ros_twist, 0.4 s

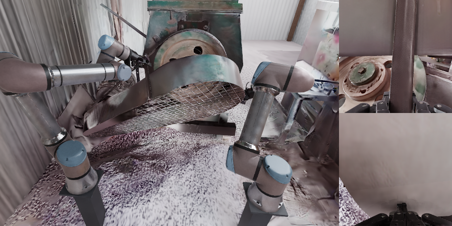R 663 -380 673, -6 92 -39, 86 24 44, 0. L 542 193 942, 60 -55 -58, 22 82 -53, 33. Camera -596 -49 1368, 83 8 -55, 9 -100 1

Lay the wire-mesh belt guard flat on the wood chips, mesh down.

right_twist: {linear: {x: -0.029, y: -0.006, z: -0.017}, angular: {x: 0.01, y: -0.04, z: 0.03}}
right_gripper: {position: 0.000}
left_twist: {linear: {x: -0.057, y: -0.014, z: -0.014}, angular: {x: 0.00, y: -0.03, z: 0.04}}
left_gripper: {position: 0.000}
